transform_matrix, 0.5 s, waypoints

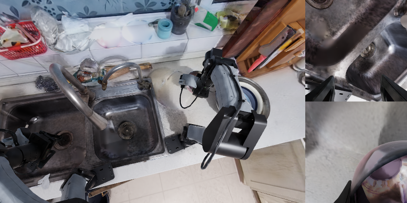R 183 -350 277, 6 -5 -100, 79 -61 7, 6. L 161 279 316, 21 -29 -93, 59 -72 36, 59. Camera -1 -2 907, 31 -20 -93, -37 -93 7
right matrix: 0.612 0.788 0.058 0.183 0.791 -0.611 -0.046 -0.350 -0.001 0.074 -0.997 0.277; gripper: 0.006
left matrix: 0.776 0.593 0.214 0.161 0.630 -0.718 -0.295 0.279 -0.021 0.364 -0.931 0.316; gripper: 0.059

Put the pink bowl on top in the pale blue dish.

right matrix: 0.858 0.504 0.094 0.113 0.513 -0.850 -0.120 -0.439 0.019 0.151 -0.988 0.365; gripper: 0.000
left matrix: 0.776 0.593 0.215 0.161 0.630 -0.718 -0.295 0.279 -0.021 0.364 -0.931 0.316; gripper: 0.060
